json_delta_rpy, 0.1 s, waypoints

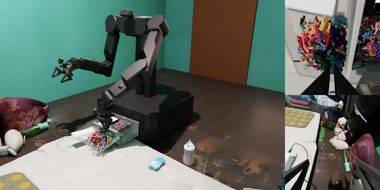R 605 -277 367, 84 -10 -54, -1 -99 16, 99. L 578 159 121, 1 -1 -100, -100 -2 -1, 8. Base. Camera 1583 1298 892, -72 -60 -34, -64 77 0

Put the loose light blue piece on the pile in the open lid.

{"right": {"rotation": {"roll": 0.3, "pitch": 0.0, "yaw": -0.2}}, "left": {"position": {"x": 1.5, "y": 1.3, "z": -8.0}, "rotation": {"roll": 0.1, "pitch": 0.1, "yaw": 0.1}, "grip": 0.04}, "base": {"forward": -0.1, "left": 0.0, "turn_left": 0.0}}
